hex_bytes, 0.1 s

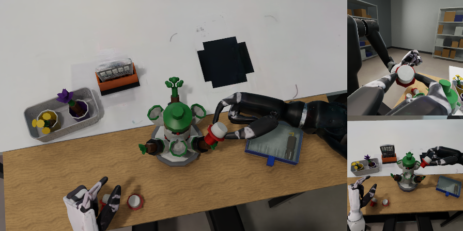R 93 716 238, -80 0 -60, -60 -4 80, 29, tips 1 93 168, 0 141 179, -12 94 122, -29 102 125, -46 105 121. L -124 775 137, 61 -13 78, -41 -89 17, 38, tips -3 102 158, -3 163 162, 11 110 106, 31 106 108, 49 108 108. Camera 1005, 0 94 35, 100 0 0

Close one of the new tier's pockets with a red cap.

84B8508128028A7804FFF8008008008008008008008008008008008008008008007D180A85D80480C897856800800800800800800800800800800800800800800800
